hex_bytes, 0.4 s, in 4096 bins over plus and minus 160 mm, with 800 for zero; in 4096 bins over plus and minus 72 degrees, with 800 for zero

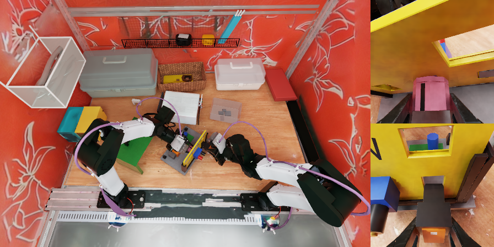R 97 797 338, -68 55 48, 59 2 81, 26. L 1 778 331, 78 57 -27, -53 37 -76, 33. Camera 845, -2 86 51, 100 2 0

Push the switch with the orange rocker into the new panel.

7187B776B8007F3802FFF800800800800800800FFF
